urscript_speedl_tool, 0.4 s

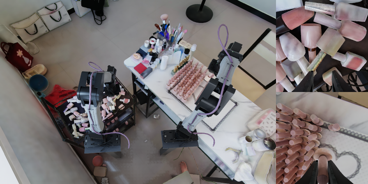R 444 772 533, 12 93 35, 87 8 -48, 11. L -173 985 482, 6 100 0, 97 -6 24, 22. Camera 1067, -1 89 46, 100 1 0

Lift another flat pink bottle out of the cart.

speedl(in_tool([-0.014, 0.010, 0.084, -0.09, -0.05, 0.11]), a=5) # right
rq_move(255) # right
speedl(in_tool([0.000, -0.001, -0.001, 0.00, 0.00, 0.00]), a=5) # left
rq_move(193) # left
